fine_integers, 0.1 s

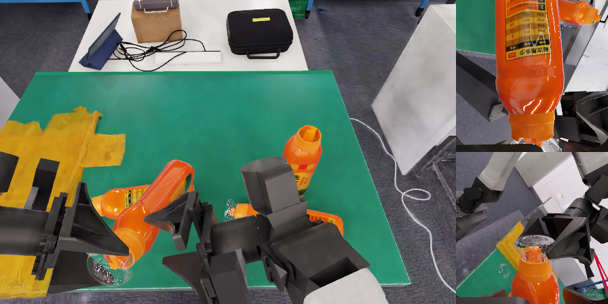R 236 6 311, -16 96 -22, 55 27 79, 74. L 194 66 319, 9 -84 -53, 39 -46 80, 63. Camera 108 -92 715, 58 0 -81, 2 -100 1
23581,564,31067,-4791,-20780,-15789,7400,19361,6573,31916,20806,4768,-1376,6277

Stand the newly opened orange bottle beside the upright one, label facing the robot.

23592,1382,30973,-4941,-20743,-15819,7400,19350,6568,31876,20830,4749,-1389,2253
